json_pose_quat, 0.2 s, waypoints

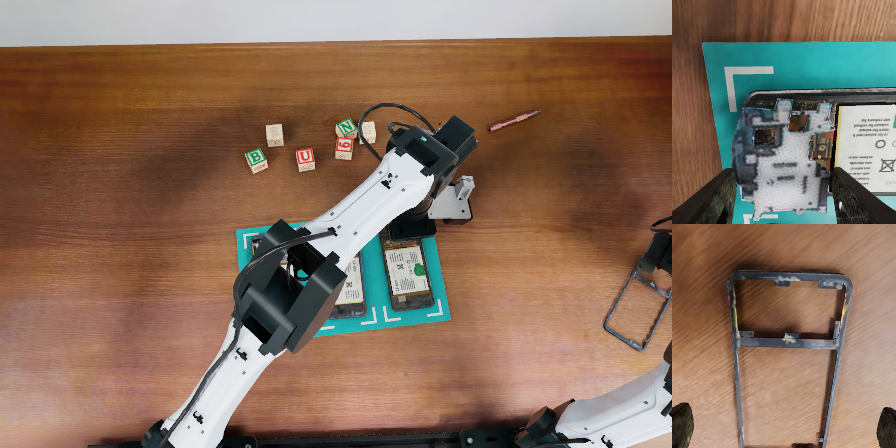R 239 -497 65, 0 -1 -100, -60 -80 1, 88. L 355 -89 49, 2 -2 -100, -99 -10 -2, 45. Camera 37 46 907, 35 -3 -94, -3 -100 1
{"right": {"position": [0.239, -0.497, 0.065], "rotation": [0.005, 0.949, -0.316, 0.000], "gripper": 0.088}, "left": {"position": [0.355, -0.089, 0.049], "rotation": [0.003, 0.743, -0.669, 0.015], "gripper": 0.045}}

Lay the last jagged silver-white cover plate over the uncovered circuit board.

{"right": {"position": [0.239, -0.496, 0.065], "rotation": [0.005, 0.949, -0.316, -0.001]}, "left": {"position": [0.353, -0.081, 0.034], "rotation": [0.002, 0.746, -0.666, 0.003], "gripper": 0.039}}
